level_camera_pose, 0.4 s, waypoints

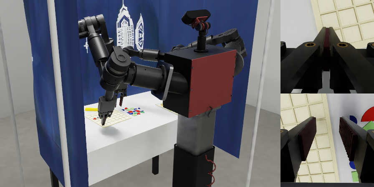R -150 798 1972, -14 98 11, 85 7 52, 33. L -226 827 1751, -22 89 41, 89 1 46, 0. Camera 850, 0 34 94, 100 0 0
R463700743486598511585507552033 L444707688478589541589501546000

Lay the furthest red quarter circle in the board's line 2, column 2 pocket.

R476703756497599512597500526034 L444707687478589540589501545000
